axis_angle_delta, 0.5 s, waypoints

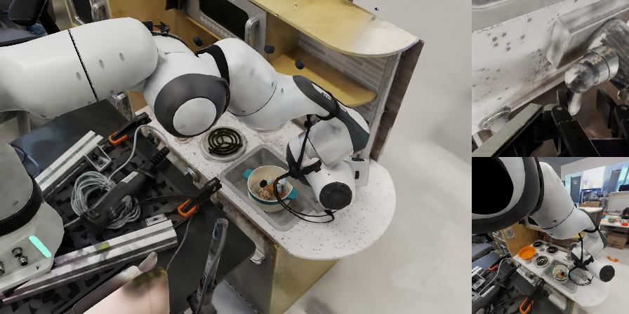R 747 -108 121, 62 57 -53, -23 79 57, 35. Camera 7 -624 1136, 40 49 -77, 78 -63 0

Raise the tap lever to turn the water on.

position: 0.9 0.1 -0.7; rotation: -0.05 0.69 -0.72 1.0; gripper: 3.6
